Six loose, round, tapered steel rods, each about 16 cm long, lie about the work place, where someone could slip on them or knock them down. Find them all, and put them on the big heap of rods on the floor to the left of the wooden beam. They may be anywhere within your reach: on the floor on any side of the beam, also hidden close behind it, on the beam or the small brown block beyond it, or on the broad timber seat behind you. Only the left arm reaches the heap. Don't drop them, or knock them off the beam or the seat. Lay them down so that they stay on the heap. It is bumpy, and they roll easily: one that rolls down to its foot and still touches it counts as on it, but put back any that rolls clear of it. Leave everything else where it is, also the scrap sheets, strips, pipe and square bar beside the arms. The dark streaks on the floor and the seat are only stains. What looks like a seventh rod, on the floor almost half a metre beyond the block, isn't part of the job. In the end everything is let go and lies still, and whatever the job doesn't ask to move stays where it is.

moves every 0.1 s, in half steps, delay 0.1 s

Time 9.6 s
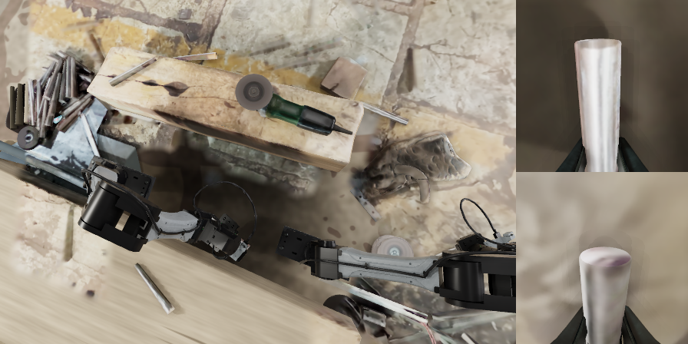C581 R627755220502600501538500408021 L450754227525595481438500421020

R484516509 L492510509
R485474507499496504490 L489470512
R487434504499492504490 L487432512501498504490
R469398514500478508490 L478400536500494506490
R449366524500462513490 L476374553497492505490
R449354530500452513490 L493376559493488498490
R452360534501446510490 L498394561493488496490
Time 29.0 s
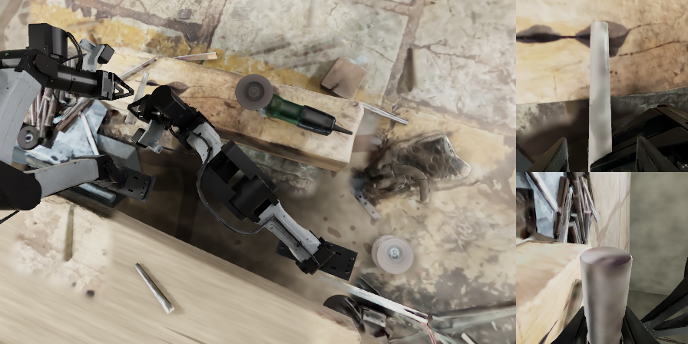C581 R388695319407528523474404509021 L388687328545588513588458479044

L510530518510498499500
L509528516508498500500
L508518519509498501500
L506512521509498501500
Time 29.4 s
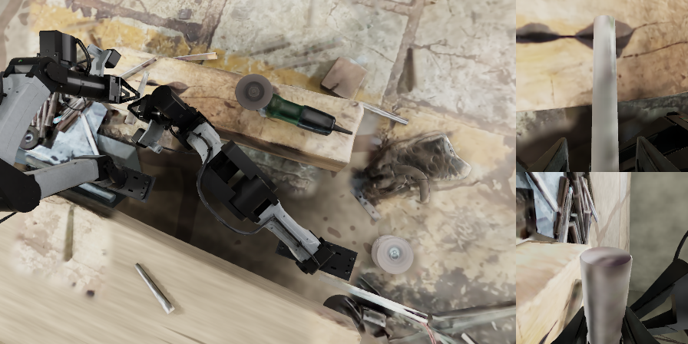C581 R388695319407528523474404509021 L390692328545588514588458479044

L505510522509498501500
L504512520508498500500
L505516517506498500500
L505514517
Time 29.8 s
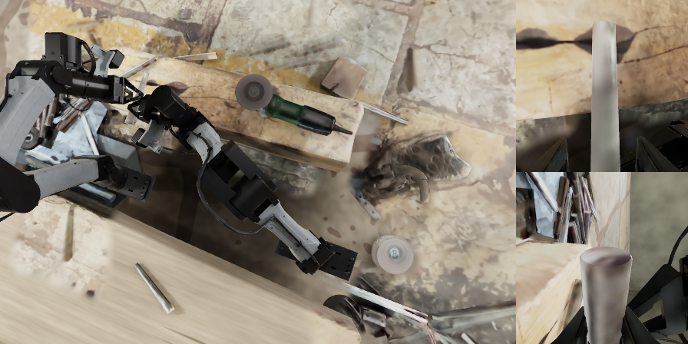C581 R388695319407528523474404509021 L391694329545588515588458478044

L505510517504500501495
L504510513502500501495
L501508510502500501460
L499508511501498502461
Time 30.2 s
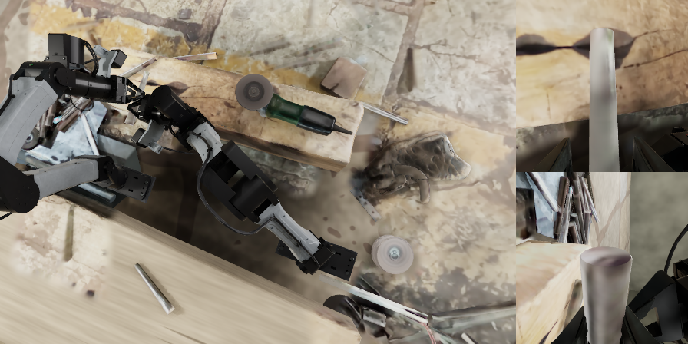C581 R388695319407528523474404509021 L392695330546587517588458477029

L497508509501498502483
L497508509501498504484
L497508509501498504484
L495506510
L495506510
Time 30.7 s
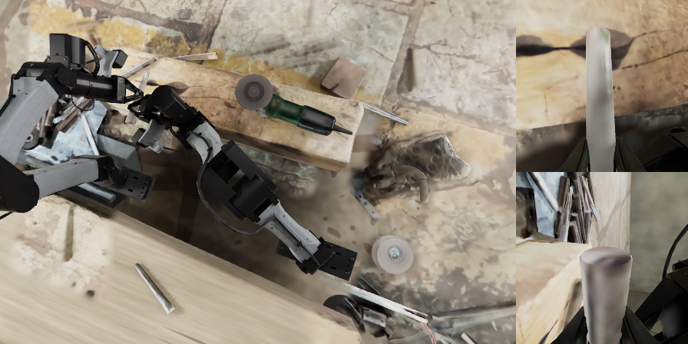C581 R388695319407528524474404509021 L393695330546587517588458477018

R499496498 L496504507
R499496498 L495502506
R499494498 L495502506
R499494498 L494502506
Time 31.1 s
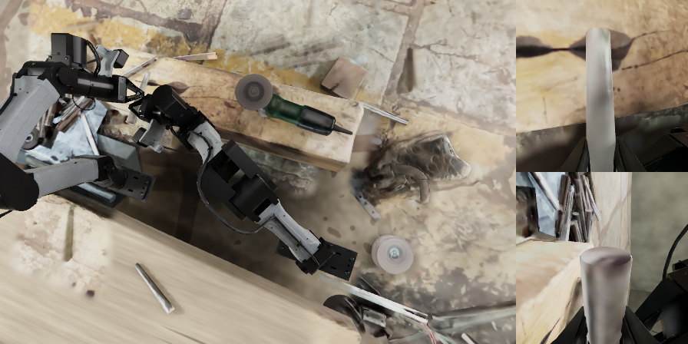C581 R388696320407528524473404509021 L393695330546587516588458477018

R499494498 L494502506
R499494496 L495502506
R497494497 L495500504
R497494497 L495500504
R499494498 L495500504
R499494496 L497500503
R499494496 L497500503
R499494498 L497500503
R499494496502500499530 L495502504500500500490
R499494496502500499530 L493502504498502501490
R499496498500500500525 L494500502
